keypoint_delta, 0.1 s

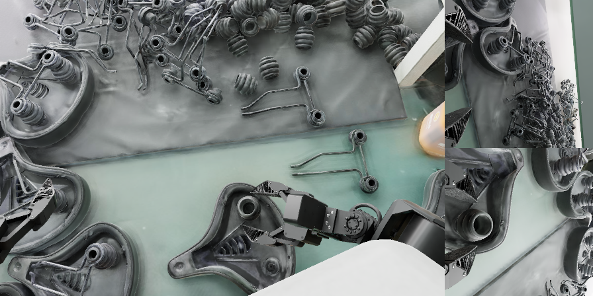R 55 827 146, -70 67 26, 26 -10 96, 66. L -333 654 175, 8 56 82, 99 2 -11, 92. Camera 908, 0 95 32, 100 0 0

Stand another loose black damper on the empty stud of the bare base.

R514469500502504497507501509
